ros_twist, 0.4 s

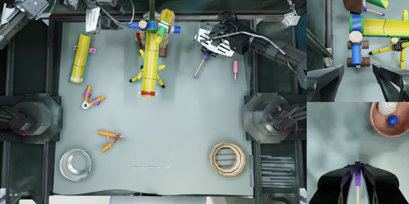R 266 -227 32, 0 -1 -100, -48 -88 1, 9. L 317 100 218, -6 -66 -75, -99 13 -4, 42. Camera 3 -2 854, 7 0 -100, 0 -100 0

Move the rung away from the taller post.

right_twist: {linear: {x: 0.000, y: -0.001, z: -0.024}, angular: {x: 0.00, y: 0.00, z: 0.00}}
right_gripper: {position: 0.000}
left_twist: {linear: {x: 0.000, y: 0.000, z: 0.000}, angular: {x: 0.00, y: 0.00, z: 0.00}}
left_gripper: {position: 0.042}
